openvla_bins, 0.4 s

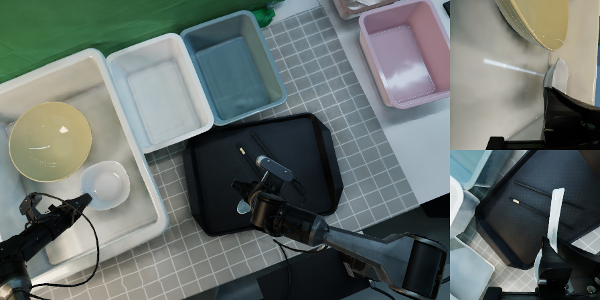R 83 107 855, 0 -4 100, 87 48 1, 18. L -365 127 880, 39 -47 79, 63 -48 -60, 3. Camera 982, 0 -19 -98

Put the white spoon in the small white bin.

96 97 128 144 120 99 0 129 133 153 127 129 130 0
